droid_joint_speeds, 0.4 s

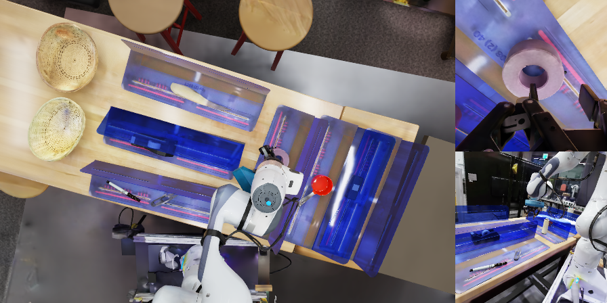R joints -20 -2 -9 -138 -11 147 40, 463 -269 82, 11 -20 -97, 87 49 0, 49. Camera 650 -110 1101, -16 0 -99, 0 -100 0

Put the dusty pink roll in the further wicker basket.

[-0.01, 0.16, -0.01, -0.01, 0.00, 0.18, 0.01, 0.44]
